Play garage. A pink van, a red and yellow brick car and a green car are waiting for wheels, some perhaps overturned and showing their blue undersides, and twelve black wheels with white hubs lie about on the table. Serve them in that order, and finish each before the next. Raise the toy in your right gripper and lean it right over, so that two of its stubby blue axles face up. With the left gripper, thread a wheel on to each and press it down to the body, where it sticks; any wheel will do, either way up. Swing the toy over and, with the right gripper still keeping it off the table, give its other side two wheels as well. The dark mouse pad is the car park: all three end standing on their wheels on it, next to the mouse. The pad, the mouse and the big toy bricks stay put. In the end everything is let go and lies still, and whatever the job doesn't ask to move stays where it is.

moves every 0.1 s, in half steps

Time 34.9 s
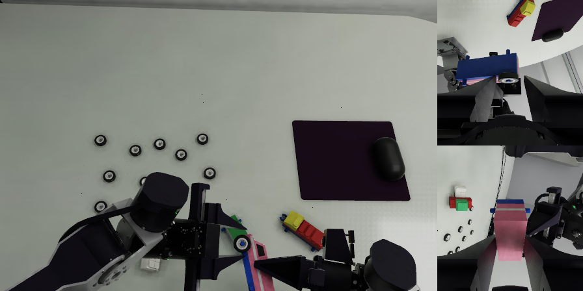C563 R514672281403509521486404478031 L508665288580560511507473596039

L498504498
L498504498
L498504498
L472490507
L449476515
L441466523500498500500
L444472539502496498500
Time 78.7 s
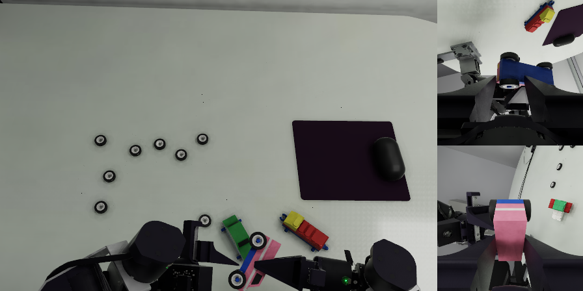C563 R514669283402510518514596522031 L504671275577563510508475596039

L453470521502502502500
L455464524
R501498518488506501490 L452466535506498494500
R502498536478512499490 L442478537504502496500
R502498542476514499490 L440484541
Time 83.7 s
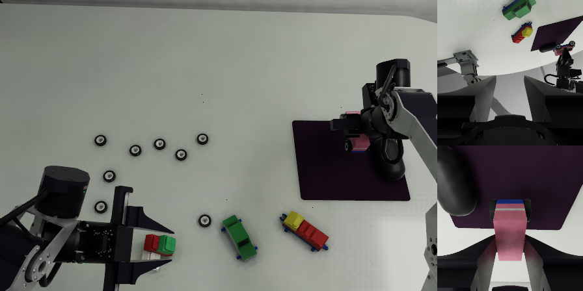C563 R578703360498593538400499498031 L479664287578561510507475597039

R506540492496504498490
R504534492
R502528494
R504522496
R504522494496502498490
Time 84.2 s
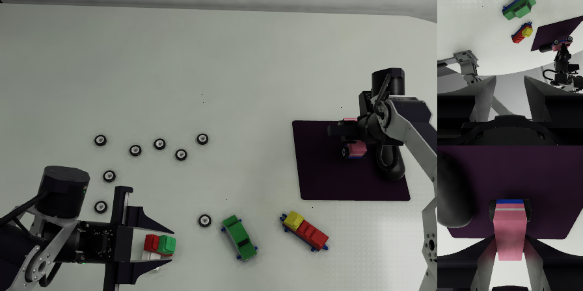C563 R579709360498593537400499499031 L479664287578561510507475597039

R504522494
R504522494
R504516496
R504510494
R504506494
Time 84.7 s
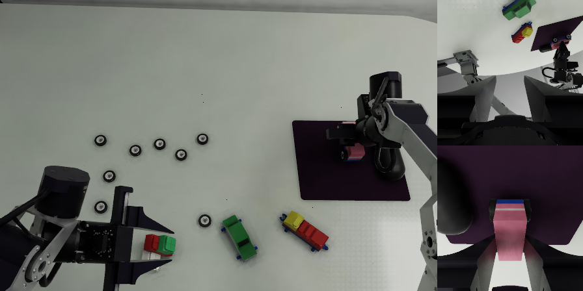C563 R579711359498594535400499499031 L479664287578561510507475597039

R504504496
R504504496
R504502496
R504502496
R504504496
R504504496
R504504496
R504504496
R504502496
R502502496
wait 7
R500508500
R500518500
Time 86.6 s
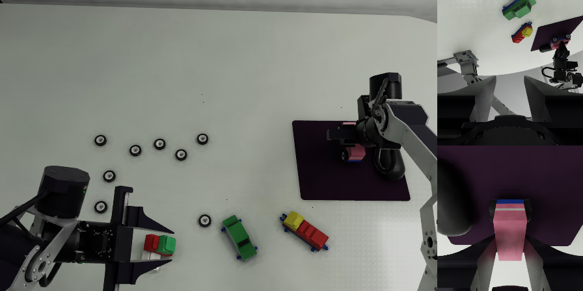C563 R579712359499593536400499500031 L479664287578561510507475597039

R500522500
R500524498
R500516498
R500510500
R500506500
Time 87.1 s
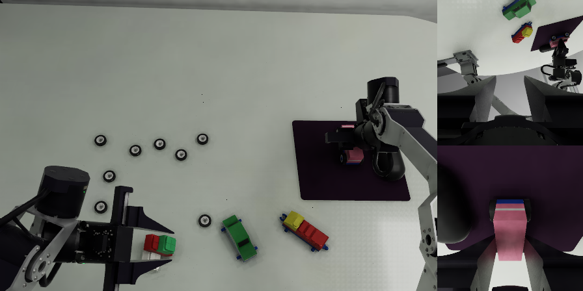C563 R579715359499594535400499500031 L479664287578561510507475597039

R500506500
R500506500500502500520
R500504500500502500520
R500504498498500500515
R500506496
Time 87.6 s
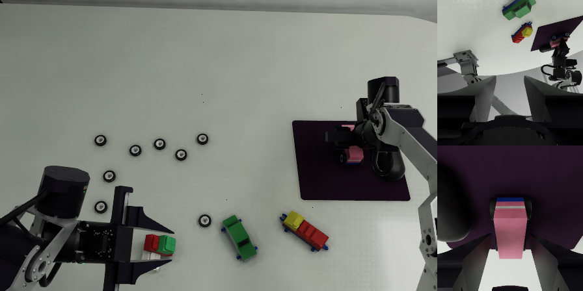C563 R579715360500593536400499501050 L479664287578561510507475597039

R498506496
R498508496
R500508496
R498464496
R496420496498498500500
R473408481502484500500
R450424463502470500500
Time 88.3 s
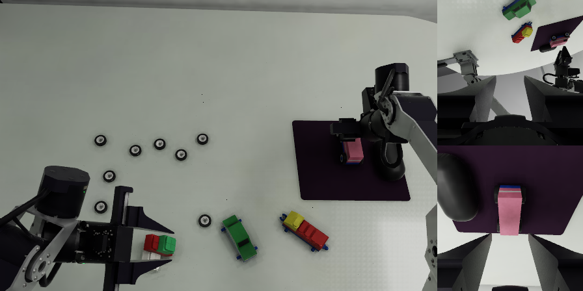C563 R579703359500593536400500498050 L479664287578561510507475597039

R437470439496464502511
R438502431494466502511
R459516444494476500507
R461516446494476500500
R457514442496470500500
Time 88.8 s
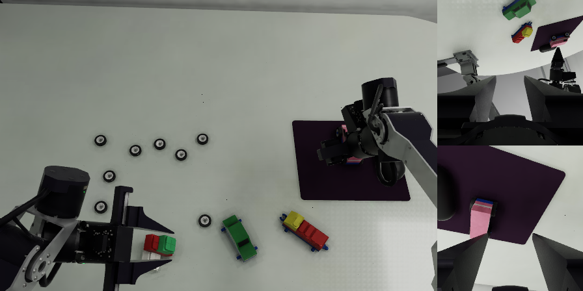C563 R566699345490594534404500471061 L479664287578561510507475597039

R461512448496474500500
R463516444496476502500
R461516438498472502500
R465516442496474500500
R467518440496474500500
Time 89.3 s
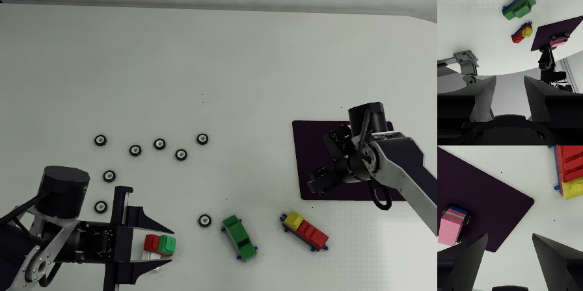C563 R558701333483594531413500451061 L479664287578561510507475597039

R467520436498472502500
R471518439498476502500
R473520437496476502500
R475520437498474502500
R475520437498474500500
